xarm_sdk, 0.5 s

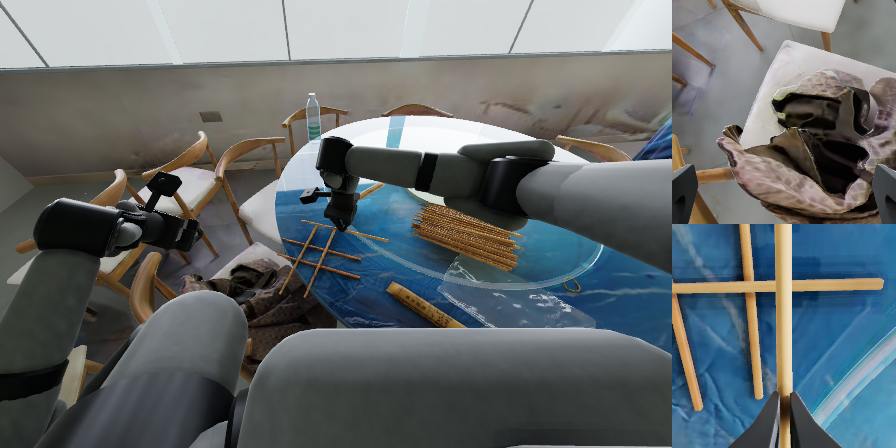R 489 42 92, 0 0 -100, 94 -33 0, 5. L 419 420 164, 65 4 -76, -18 -96 -21, 89. Base. Camera 61 60 549, 70 0 -72, 0 -100 0
right.set_servo_cartesian([488.6, 41.6, 92.1, -179.7, 0.1, 70.7])
right.set_gripper_position(47)
left.set_servo_cartesian([418.8, 419.7, 163.8, -164.8, -37.8, -20.3])
left.set_gripper_position(840)
base.move(0.0, 0.0, 0.0)

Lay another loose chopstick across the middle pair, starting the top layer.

right.set_servo_cartesian([484.5, 120.5, 54.6, -179.3, -0.5, 71.3])
right.set_gripper_position(0)
left.set_servo_cartesian([418.7, 419.7, 163.6, -164.8, -37.8, -20.3])
